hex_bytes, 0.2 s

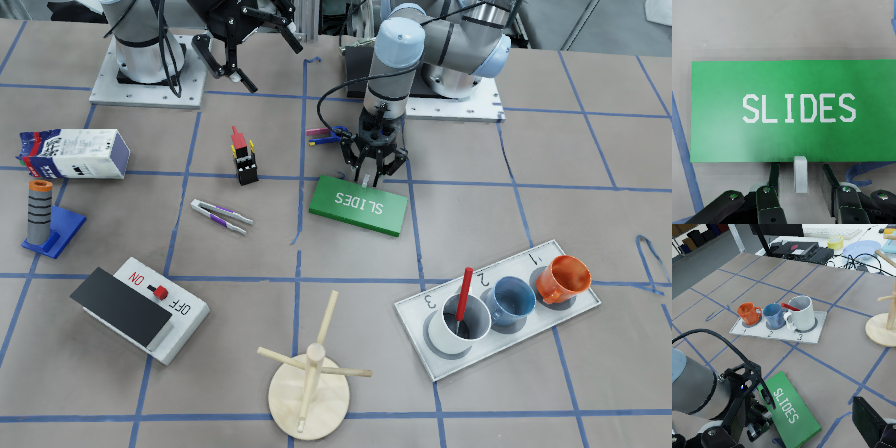R -49 445 517, 67 62 -42, -68 27 -69, 88. L 125 740 553, -5 98 -17, -96 0 27, 36. Camera 772, 7 86 51, 100 -8 0

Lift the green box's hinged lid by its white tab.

800800800800800800000800800800800800800A28
